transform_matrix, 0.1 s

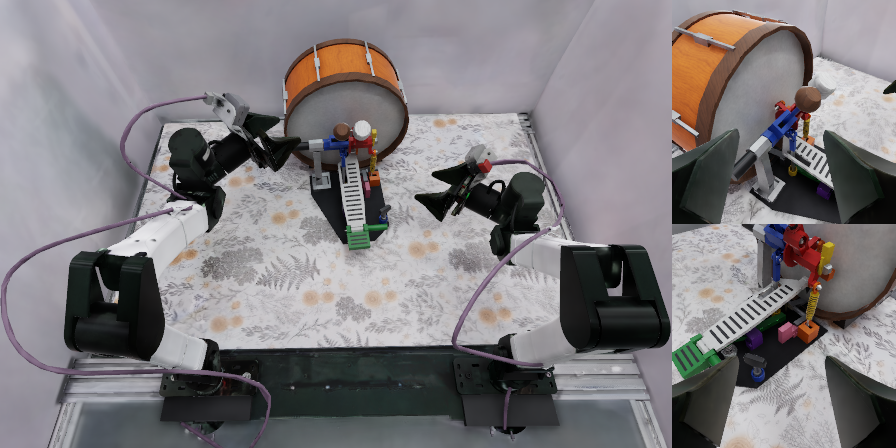R 371 -170 179, 60 80 -3, 80 -60 1, 70. L 424 139 301, 65 -75 13, -76 -65 1, 69. Camera -126 23 853, 51 2 -86, 0 -100 -2
right matrix: 0.006 0.800 0.600 0.371 0.028 -0.600 0.799 -0.170 1.000 0.012 -0.026 0.179; gripper: 0.070
left matrix: -0.079 -0.759 0.646 0.424 0.100 -0.651 -0.753 0.139 0.992 0.006 0.127 0.301; gripper: 0.069

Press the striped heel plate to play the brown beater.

right matrix: -0.057 0.795 0.604 0.373 -0.051 -0.607 0.793 -0.178 0.997 0.014 0.075 0.196
left matrix: -0.078 -0.759 0.646 0.424 0.101 -0.651 -0.753 0.139 0.992 0.006 0.127 0.301; gripper: 0.070
